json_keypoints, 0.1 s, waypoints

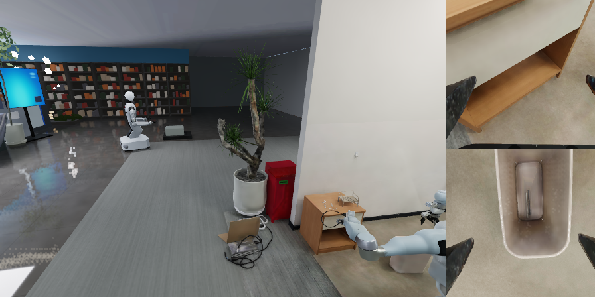R 375 -358 352, 3 10 -99, 97 -23 0, 101. L 580 205 347, 64 -51 -57, -62 -78 1, 101. Camera -629 1500 1481, 93 -20 -32, -22 -98 0
{"right": {"points": [371.6, -370.3, 470.9, 316.1, -344.4, 351.2, 433.9, -372.4, 351.8]}, "left": {"points": [503.0, 266.1, 416.1, 542.0, 157.3, 347.7, 617.3, 251.9, 347.0]}}

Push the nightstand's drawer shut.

{"done": true}
